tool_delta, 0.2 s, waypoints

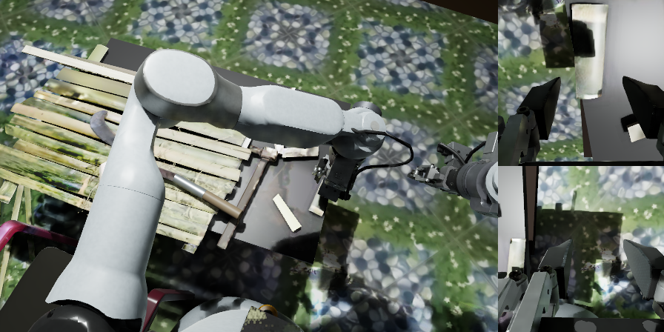R 409 796 304, -8 92 38, 93 20 -31, 46. L 209 876 316, 1 100 0, -90 1 43, 57. Camera 914, 0 92 39, 100 0 0

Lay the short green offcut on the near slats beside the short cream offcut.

R500500500500500500501 L500501503500500500501
